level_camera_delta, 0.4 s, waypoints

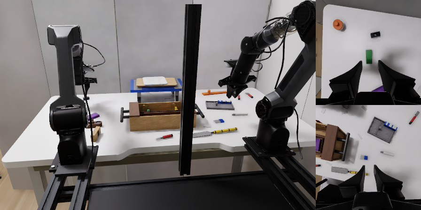R 298 343 886, -12 94 31, 93 0 37, 22. L -375 409 1064, -8 96 25, 96 1 28, 42. Camera 475, 0 40 92, 100 0 0

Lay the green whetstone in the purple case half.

R500500500500500500499 L497504499500499500501
